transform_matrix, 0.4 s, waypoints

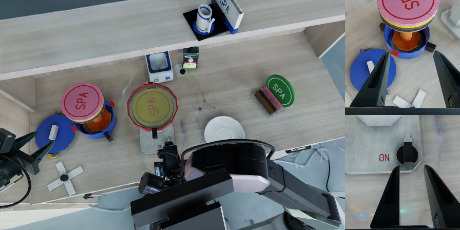R 282 -43 47, 78 -20 -59, -25 -97 0, 26. L 392 278 222, 62 -61 -50, -71 -70 -1, 50. Camera 140 0 792, 34 -12 -93, -32 -95 0
right matrix: 0.569 -0.251 0.783 0.282 -0.146 -0.968 -0.205 -0.043 0.809 0.003 -0.588 0.047; gripper: 0.026
left matrix: 0.344 -0.709 0.615 0.392 -0.356 -0.705 -0.613 0.278 0.869 -0.008 -0.496 0.222; gripper: 0.050

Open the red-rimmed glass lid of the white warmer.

right matrix: 0.372 -0.197 0.907 0.288 -0.096 -0.980 -0.173 -0.009 0.923 -0.022 -0.384 0.155
left gripper: 0.051
